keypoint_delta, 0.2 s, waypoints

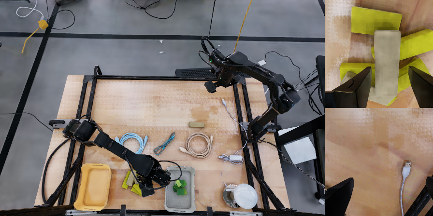R 306 906 519, 0 100 1, 91 -1 43, 80. L -84 991 76, -11 98 -15, 27 -12 -96, 38. Camera 1043, 1 91 41, 100 -1 0

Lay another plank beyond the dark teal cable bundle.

R500500500500500500500500500 L499512498500501502499500501
